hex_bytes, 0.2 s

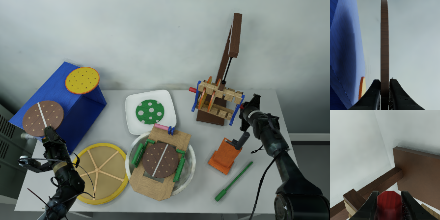R 302 755 458, 5 68 74, -29 71 -64, 17. L -406 675 324, -51 -4 86, 1 -100 -4, 6. Camera 944, -2 86 51, 100 2 0

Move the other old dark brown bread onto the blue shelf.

800800800800800800FFF7FF809802800801805FFF
